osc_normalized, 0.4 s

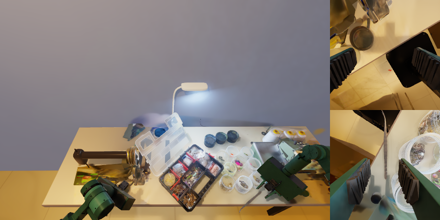R 318 -457 101, -14 22 -97, 86 51 -1, 38. L 287 189 117, 22 -13 -97, -50 -86 0, 80. Base. Camera 58 -1 899, 71 1 -71, 1 -100 -1

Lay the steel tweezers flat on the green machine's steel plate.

[-0.005, -0.005, -0.058, 0.003, -0.001, 0.016, 0.05, 0.000, 0.000, 0.000, 0.000, 0.000, 0.000, -1.00, 0.000, 0.000, 0.000]
